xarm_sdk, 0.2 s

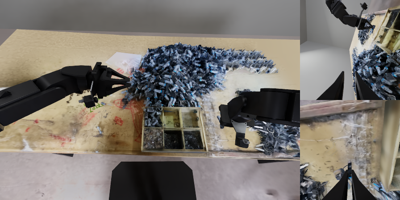R 387 -269 62, 1 -2 -100, 16 99 -2, 6. L 475 97 211, -1 -100 -7, -27 7 -96, 18. Base. Camera 216 25 559, 49 -1 -87, -1 -100 1
right.set_servo_cartesian([386.9, -268.6, 61.9, -179.0, 0.5, 171.0])
right.set_gripper_position(51)
left.set_servo_cartesian([475.4, 97.3, 210.9, -94.4, -15.4, -179.3])
left.set_gripper_position(154)
base.move(0.0, 0.0, 0.0)

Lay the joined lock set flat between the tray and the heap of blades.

right.set_servo_cartesian([383.0, -272.4, 48.9, -178.5, 0.4, 171.1])
right.set_gripper_position(5)
left.set_servo_cartesian([475.3, 97.0, 211.1, -94.4, -15.4, -179.4])
left.set_gripper_position(152)
base.move(0.0, -0.1, 0.0)
